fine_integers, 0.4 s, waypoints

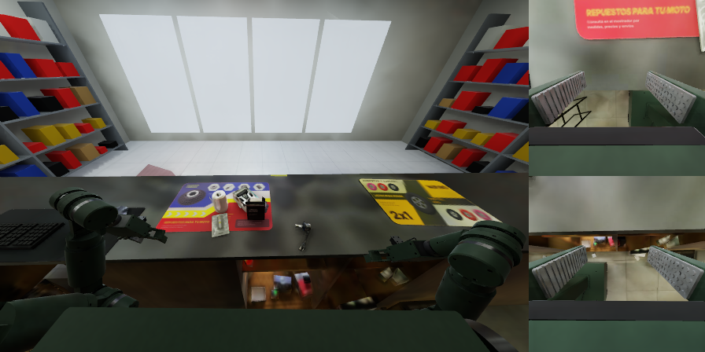R 376 -433 86, 32 2 -95, 2 -100 -1, 85. L 440 448 86, 28 3 -96, 2 -100 -2, 85. Base. Camera 106 1 661, 81 0 -59, 1 -100 1
37629,-43280,8551,-30866,-206,-5003,8520,44015,44831,8627,-30842,-232,-4376,8520,0,0,0

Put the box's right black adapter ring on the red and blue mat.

37625,-43292,8530,-30866,-200,-5006,8520,44039,44813,8614,-30842,-232,-4375,8520,1685,-1056,0
